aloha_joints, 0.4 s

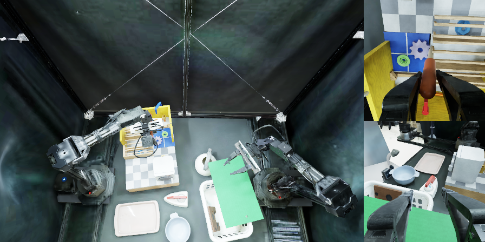R joints -59 -31 55 79 82 -113, 35 -194 268, -48 84 -24, 87 50 1, 40. L joints 38 1 3 -4 84 114, 218 169 215, -4 -7 -100, -23 97 -6, 20. Camera -218 11 1244, 44 0 -90, 2 -100 0
[0.657, 0.019, 0.053, -0.070, 1.462, 1.982, 0.33, -1.026, -0.549, 0.951, 1.372, 1.434, -1.971, 0.66]

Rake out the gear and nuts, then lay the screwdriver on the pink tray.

[0.663, -0.022, -0.065, -0.075, 1.600, 1.977, 0.00, -1.026, -0.549, 0.951, 1.372, 1.434, -1.971, 0.66]
